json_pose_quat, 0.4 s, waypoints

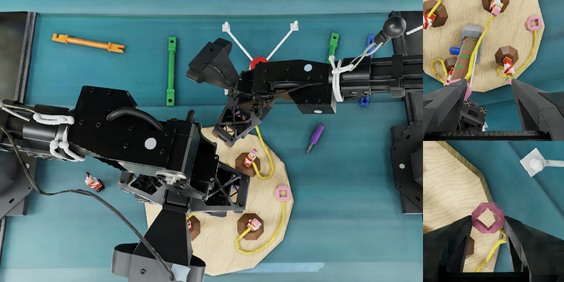R 90 -47 78, 10 11 -99, 78 -62 1, 29. L -86 40 253, -4 2 -100, 20 98 2, 41. Camera -160 12 775, 28 -1 -96, 0 -100 1
{"right": {"position": [0.090, -0.047, 0.078], "rotation": [0.029, -0.899, -0.432, -0.067], "gripper": 0.029}, "left": {"position": [-0.086, 0.040, 0.253], "rotation": [0.021, -0.099, -0.995, -0.010], "gripper": 0.041}}

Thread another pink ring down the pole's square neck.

{"right": {"position": [0.069, -0.090, 0.124], "rotation": [0.043, -0.870, -0.486, -0.072], "gripper": 0.019}, "left": {"position": [-0.094, 0.076, 0.193], "rotation": [0.043, -0.206, -0.977, -0.021], "gripper": 0.042}}
